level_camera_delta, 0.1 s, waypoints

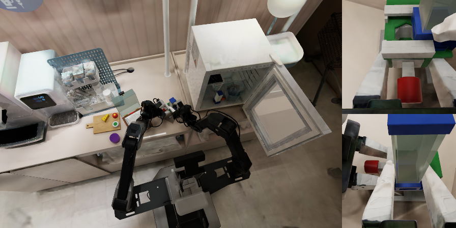R 12 1022 546, -52 43 74, 81 -1 58, 30. L -20 1073 557, 74 42 52, 57 1 -82, 48. Camera 1136, 0 90 43, 100 0 0

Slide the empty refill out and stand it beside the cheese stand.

R511490474501499501482 L490506503498497501482
